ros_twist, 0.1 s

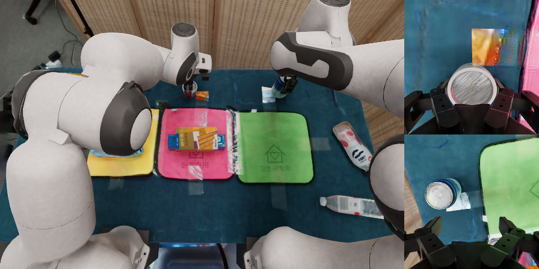R 579 -272 174, 0 0 -100, -99 11 0, 84. L 621 72 18, 0 0 -100, -100 -5 0, 59. Camera 103 -10 880, 34 2 -94, 6 -100 0

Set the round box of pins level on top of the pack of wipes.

right_twist: {linear: {x: 0.000, y: 0.000, z: 0.000}, angular: {x: 0.00, y: 0.00, z: 0.00}}
right_gripper: {position: 0.085}
left_twist: {linear: {x: -0.005, y: 0.000, z: 0.000}, angular: {x: 0.00, y: 0.00, z: 0.00}}
left_gripper: {position: 0.019}
